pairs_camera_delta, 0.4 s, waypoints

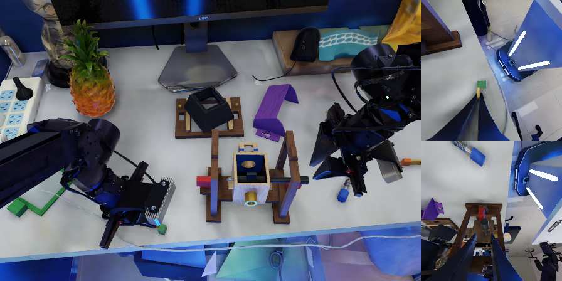R 181 48 567, -38 55 74, -3 79 -61, 24. L -112 156 625, 53 63 57, -28 76 -58, 4. Camera 607, 0 -61 -80

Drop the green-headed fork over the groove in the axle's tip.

R: position x=+4 y=-2 z=-20 rotation rx=+10.9 ry=-15.5 rz=-16.1 grip=+12 | L: position x=-1 y=-93 z=-53 rotation rx=+8.8 ry=+2.2 rz=-12.3 grip=-4
